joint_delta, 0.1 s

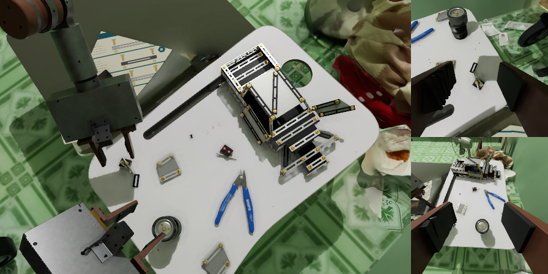R joints 3 92 128 100 26 -66 -39, 493 -48 204, 75 17 -64, 23 -97 0, 56. L joints -121 -81 121 -81 -62 81 61, 493 114 89, -16 -67 -73, -97 23 -1, 49. Camera 570 -114 719, 14 26 -96, 87 -50 -1

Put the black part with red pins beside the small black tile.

R498497499501498503501499 L504499500505501498501501
